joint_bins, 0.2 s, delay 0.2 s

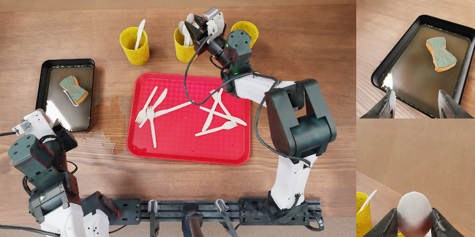R joints 18 123 69 55 -21 -2, 536 -18 195, 79 62 1, 61 -79 5, 30. L joints 30 34 22 -18 1 1, 232 377 162, 76 40 -52, 47 -88 0, 41. Camera 55 30 790, 29 0 -96, -2 -100 -1

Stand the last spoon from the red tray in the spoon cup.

128 131 126 129 128 129 0 128 128 128 128 128 128 110
